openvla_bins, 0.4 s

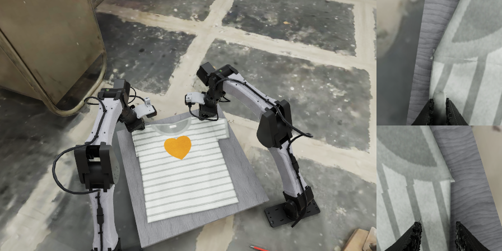R 57 -43 1023, -31 55 78, 3 -81 59, 33. L -194 6 1002, 30 40 86, 46 73 -50, 12. Camera 939, 0 -55 -83

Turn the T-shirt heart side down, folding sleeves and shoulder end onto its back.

128 133 136 127 128 128 88 128 128 128 128 128 128 0
